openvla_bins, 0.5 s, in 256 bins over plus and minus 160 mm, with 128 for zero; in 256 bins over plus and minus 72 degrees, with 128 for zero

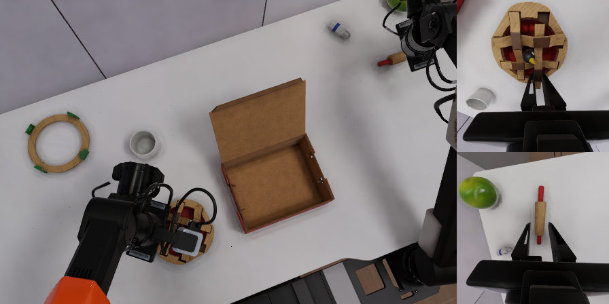R 414 -232 879, 28 -9 96, 32 95 -1, 34. L -134 162 770, 12 27 95, -28 93 -23, 13. Camera 843, 0 -26 -97

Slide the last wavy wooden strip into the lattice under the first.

128 128 128 128 128 128 90 129 128 128 128 129 128 0
